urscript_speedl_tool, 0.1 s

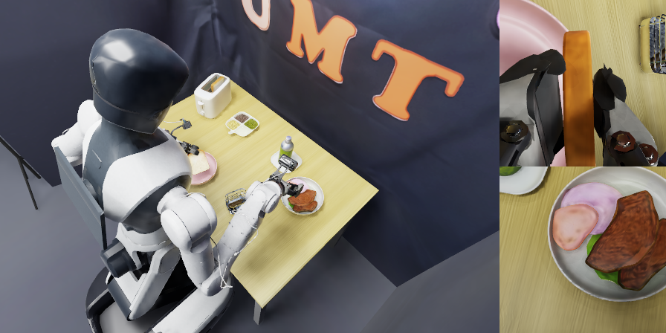R 166 1038 669, 49 57 66, 80 2 -60, 120. L -251 1130 887, 86 50 -12, 32 -70 -63, 13. Camera 1256, 0 81 58, 100 0 0

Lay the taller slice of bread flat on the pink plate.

speedl(in_tool([0.000, 0.000, 0.000, 0.00, 0.00, 0.00]), a=5) # right
rq_move(0) # right
speedl(in_tool([-0.029, -0.037, 0.033, 0.00, 0.02, 0.02]), a=5) # left
rq_move(229) # left
